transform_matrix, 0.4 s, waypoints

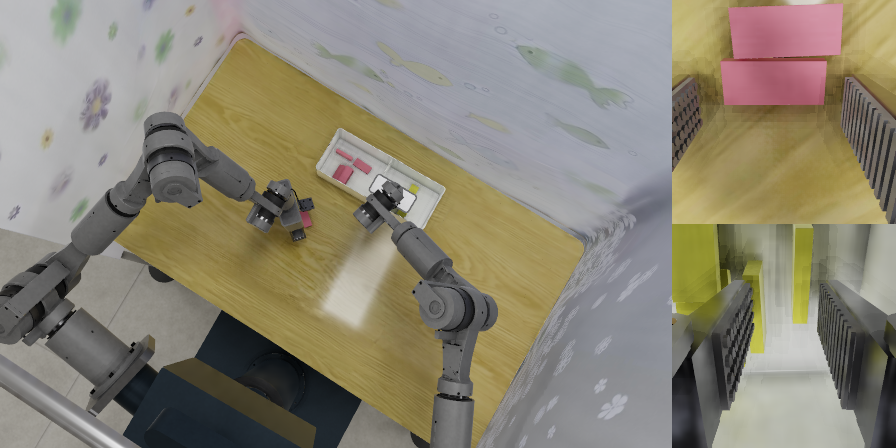R 552 -48 47, 20 0 -98, 4 100 1, 28. L 392 137 26, 1 -1 -100, -68 -73 1, 58. Camera 239 -71 1458, 13 8 -99, 48 -88 0
right matrix: -0.979 0.040 0.199 0.552 0.042 0.999 0.005 -0.048 -0.199 0.013 -0.980 0.047; gripper: 0.028
left matrix: 0.729 -0.685 0.005 0.392 -0.685 -0.729 -0.012 0.137 0.012 0.005 -1.000 0.026; gripper: 0.058

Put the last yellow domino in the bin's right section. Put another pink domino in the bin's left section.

right matrix: -0.981 0.039 0.190 0.548 0.040 0.999 -0.001 -0.050 -0.190 0.006 -0.982 0.044; gripper: 0.030
left matrix: 0.729 -0.684 0.003 0.390 -0.684 -0.729 -0.009 0.138 0.008 0.005 -1.000 0.013; gripper: 0.053
